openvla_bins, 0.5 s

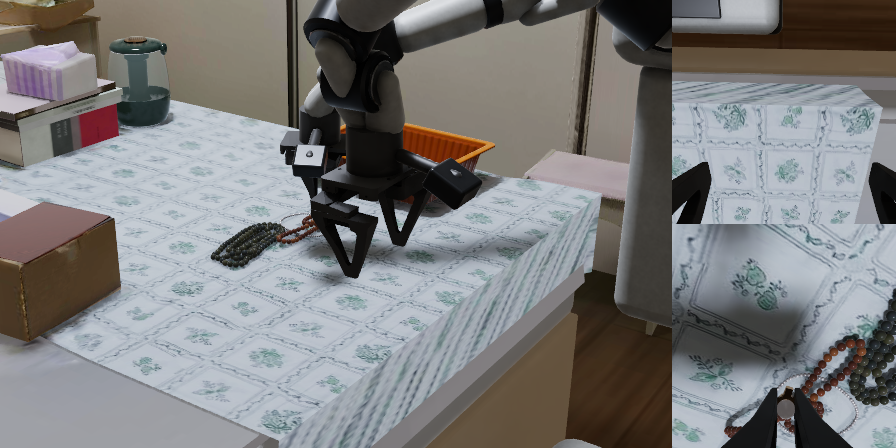R -23 -34 1473, -1 92 40, -99 -6 12, 9. L 41 27 1066, 2 92 39, -56 33 -76, 89. Camera 616, 0 -92 -39

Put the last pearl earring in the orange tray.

128 129 128 128 128 128 21 128 128 128 128 128 128 251
